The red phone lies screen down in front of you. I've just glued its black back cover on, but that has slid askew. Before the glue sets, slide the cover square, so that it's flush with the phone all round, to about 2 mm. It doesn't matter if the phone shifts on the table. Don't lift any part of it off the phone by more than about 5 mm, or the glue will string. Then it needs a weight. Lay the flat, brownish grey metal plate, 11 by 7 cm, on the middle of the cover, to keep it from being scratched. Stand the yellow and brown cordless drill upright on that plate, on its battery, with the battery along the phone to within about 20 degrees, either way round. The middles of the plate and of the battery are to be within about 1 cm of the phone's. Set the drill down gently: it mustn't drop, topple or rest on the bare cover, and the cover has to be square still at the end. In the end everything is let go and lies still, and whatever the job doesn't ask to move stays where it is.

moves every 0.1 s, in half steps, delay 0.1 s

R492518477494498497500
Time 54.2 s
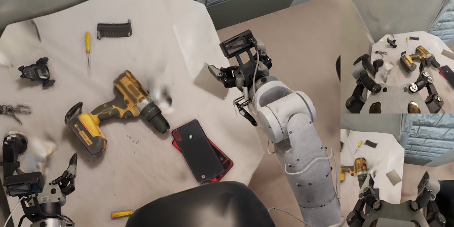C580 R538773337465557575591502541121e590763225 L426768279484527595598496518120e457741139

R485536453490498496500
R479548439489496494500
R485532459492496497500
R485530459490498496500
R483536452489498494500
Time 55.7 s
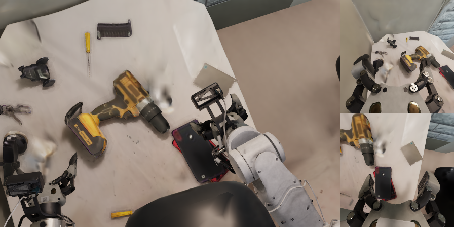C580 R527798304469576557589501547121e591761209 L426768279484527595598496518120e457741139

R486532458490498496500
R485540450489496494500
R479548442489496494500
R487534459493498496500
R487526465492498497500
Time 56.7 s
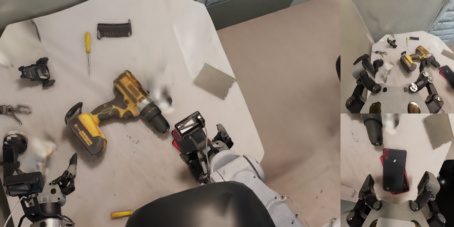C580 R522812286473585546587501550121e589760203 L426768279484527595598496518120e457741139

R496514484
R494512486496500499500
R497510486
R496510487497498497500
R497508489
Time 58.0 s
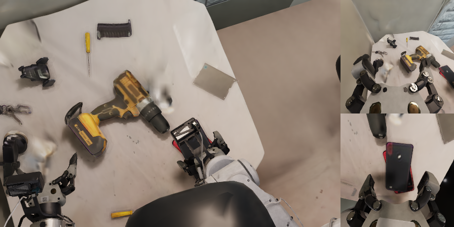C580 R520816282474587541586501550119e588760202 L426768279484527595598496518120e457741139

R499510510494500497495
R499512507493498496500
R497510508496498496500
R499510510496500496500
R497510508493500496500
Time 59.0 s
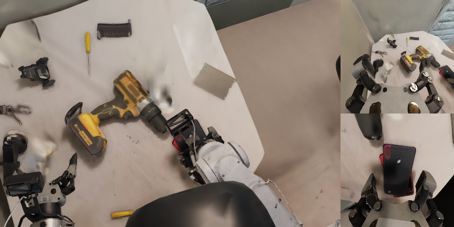C580 R519821285480593531586501552109e582763210 L426768279484527595598496518120e457741139

R499512507493500496495e476504510
R499510507493500496500
R500510508
R497512506
R500510503
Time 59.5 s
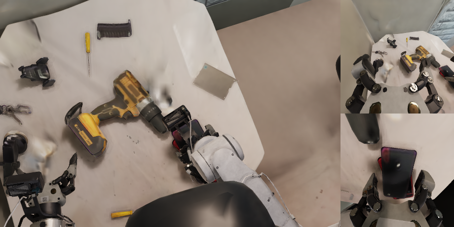C580 R519823287482594528586501552105e578764213 L426768279484527595598496518120e457741139

R500508503
R499510504
R500508503
R501506501
R501504501
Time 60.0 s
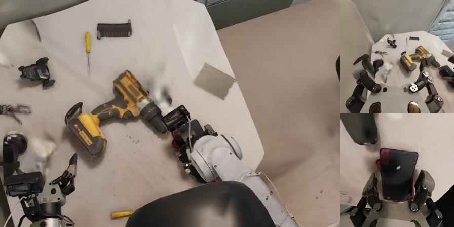C580 R518826287483594528586501552105e577764213 L426768279484527595598496518120e457741139

R501504501
R501504501
R501504501e492498491
R500504500e490498490
R501506499
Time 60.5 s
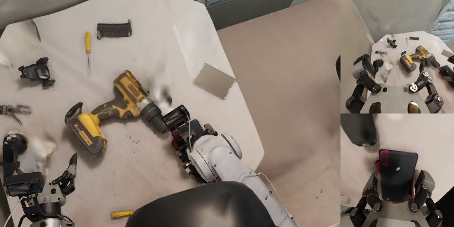C580 R518826287482594528586501552105e577764213 L426768279484527595598496518120e457741139

R503506497
R504506499
R500500500
hold
hold
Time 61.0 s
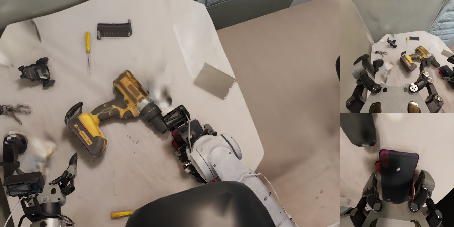C580 R518827287482594528586501552105e576764213 L426768279484527595598496518120e457741139

hold
R501498501500500500495
R500496500500500500495
R500494500501500501494
R500494500501500501494
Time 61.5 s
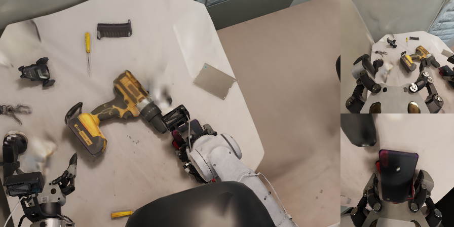C580 R518826287482594528586501552100e576764213 L426768279484527595598496518120e457741139

R501496499500500500494
R501496499500500500494
R500496500500500500494
R501496499500500500494
R501498499500500500494
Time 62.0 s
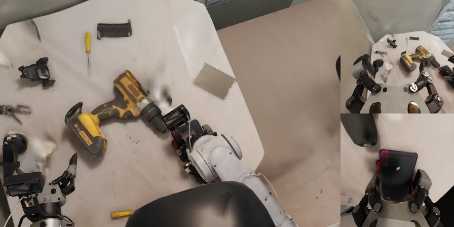C580 R518826287482594528586501551091e576764212 L426768279484527595598496518120e457741139

R500500500500500500494
R500500500500500500494
R499500499500500500494e493498493
R500500500500500500495e493498493
R501500499500500500495
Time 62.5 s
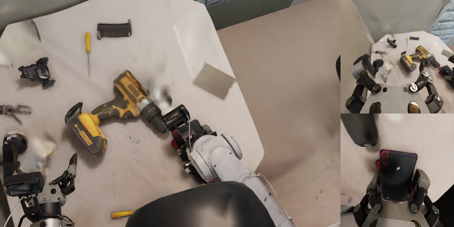C580 R518825288482594528586500552086e575764212 L426768279484527595598496518120e457741139

R501502499500500500507
hold
hold
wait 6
R503502494500492500500
R506502492500484500500
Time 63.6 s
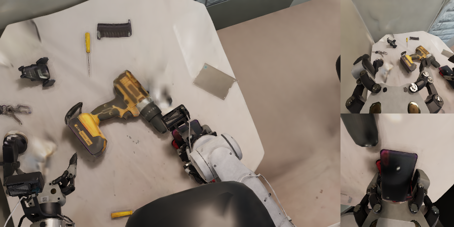C580 R518825287482594528585501552086e575764212 L426768279484527595598496518120e457741139

R506502489500482500500
R506500489499482499500
R506500489499482499507
R506500492500482500500
R504500496501488499500
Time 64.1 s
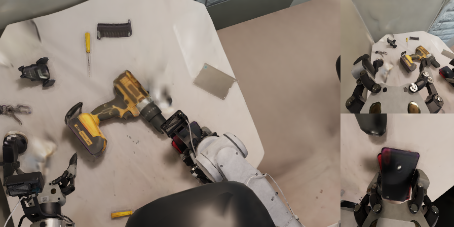C580 R519825285478594524576501565084e580764212 L426768279484527595598496518120e457741139

hold
hold
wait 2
R501500499500494500500
R501500499500490500500
R501500499500488500500
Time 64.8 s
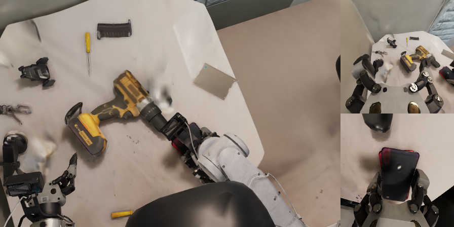C580 R520825285476594523572501569084e581764213 L426768279484527595598496518120e457741139

R501500499500486500500
R500500497500486500500
R499500499500486500500
R499500499500490500500
hold
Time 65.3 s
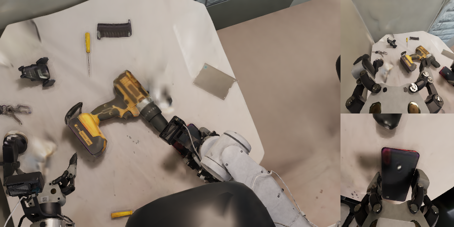C580 R520825284474594521564501577084e584764215 L426768279484527595598496518120e457741139

hold
hold
R499500501
R497500503
hold
hold
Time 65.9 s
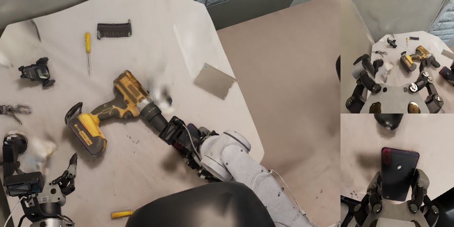C580 R520825284474594520563501578084e584764215 L426768279484527595598496518120e457741139

hold
hold
R500500500500498500514
hold
hold
R500498500500500500494
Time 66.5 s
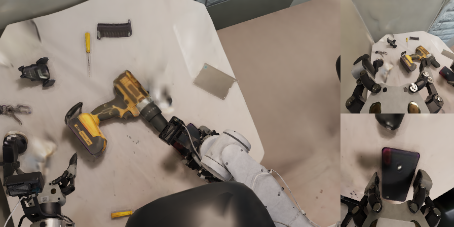C580 R520825284474594520563501578096e584764215 L426768279484527595598496518120e457741139

R500500500500500500494
R500500500500500500494
R500498500500500500495
R500500500
hold
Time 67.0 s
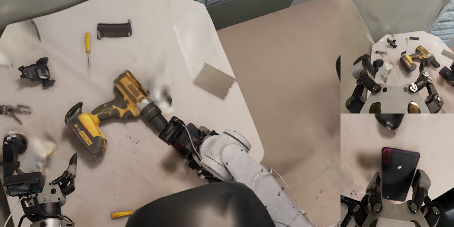C580 R520825284474594520563501578088e584764216 L426768279484527595598496518120e457741139

hold
hold
hold
R503486500500500500512
R506474497500500500512
R515456513500498500509
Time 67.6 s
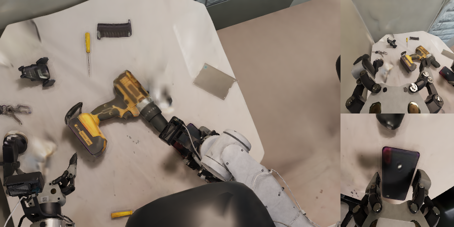C580 R520824284474595520562501578094e584764216 L426768279484527595598496518120e457741139

R525444528
R527460558501498499500
R522486574500496497500e507502569
R522502579500496494500e512500581
R515502552
